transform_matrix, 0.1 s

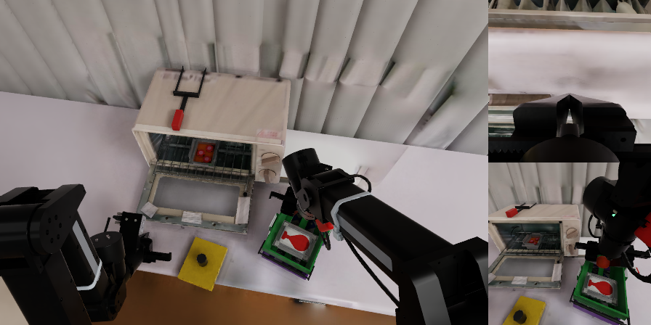R 368 -102 104, 31 -7 -95, 21 98 0, 38. L 284 273 22, 74 -1 -67, 0 100 -1, 0. Camera 47 -2 793, 53 8 -84, 14 -99 0
right matrix: -0.926 0.211 0.312 0.368 0.200 0.978 -0.066 -0.102 -0.319 0.001 -0.948 0.104; gripper: 0.038
left matrix: -0.669 0.001 0.743 0.284 -0.008 1.000 -0.009 0.273 -0.743 -0.012 -0.669 0.022; gripper: 0.000

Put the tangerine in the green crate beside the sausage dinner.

right matrix: -0.923 0.220 0.317 0.368 0.206 0.976 -0.077 -0.105 -0.326 -0.006 -0.945 0.095; gripper: 0.034
left matrix: -0.668 0.002 0.744 0.284 -0.006 1.000 -0.008 0.273 -0.744 -0.010 -0.668 0.022
